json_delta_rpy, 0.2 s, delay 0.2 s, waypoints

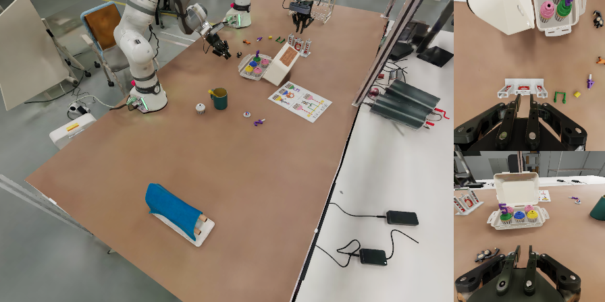R 174 -1 50, 80 -7 -60, -8 -100 0, 25. L 508 329 142, -2 0 -100, -99 14 2, 25. Camera 861 -1148 858, -32 50 -81, 86 50 -3

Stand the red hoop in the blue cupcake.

{"right": {"position": {"x": -0.8, "y": 0.3, "z": -0.4}}, "left": {"position": {"x": 12.7, "y": 11.5, "z": -8.4}, "rotation": {"roll": 0.1, "pitch": -0.8, "yaw": 0.1}}}
